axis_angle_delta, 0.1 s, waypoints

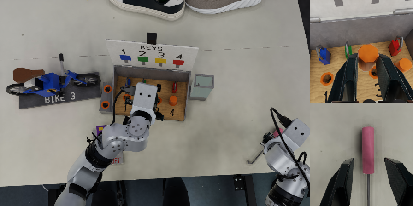R 229 -389 43, 36 -35 -86, -71 -71 -1, 39. L 362 -41 112, 80 -21 -56, -26 -97 -1, 20. Camera 133 -46 835, 27 -1 -96, -3 -100 0

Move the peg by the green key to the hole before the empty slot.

right position: 0.0 0.1 0.0; rotation: 0.07 -0.73 0.69 0.5; gripper: 4.0
left position: -0.2 -1.6 -0.7; rotation: 0.09 0.16 -0.98 5.6; gripper: 0.0
